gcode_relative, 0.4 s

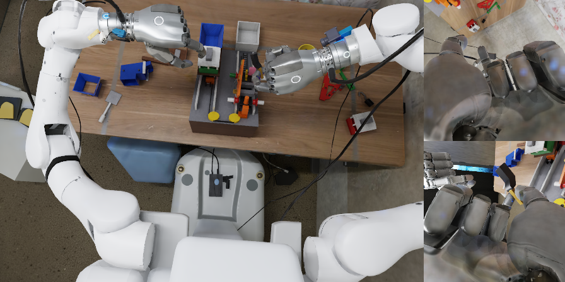R 421 -54 419, 55 54 -63, 54 -81 -21, 3, tips -54 -154 231, -53 -164 231, -29 -143 139, -8 -144 134, 11 -149 126. L 437 113 434, 12 -46 -88, 40 -79 47, 22, tips -63 151 219, -61 181 220, -33 153 124, -12 156 120, 8 161 112. Camera 107 43 1037, 20 2 -98, 8 -100 0

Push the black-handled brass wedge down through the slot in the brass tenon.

T1 G91 G1 X2.6 Y-8.2 Z8.3 A11.8 B9.3 C-3.6 S0.0
T2 G91 G1 X-13.7 Y1.1 Z-5.7 A-1.9 B-15.3 C-1.6 S28.1
T2 M100 (thumb) -1.5 -2.7 0.8
T2 M100 (index) -0.9 2.4 0.7
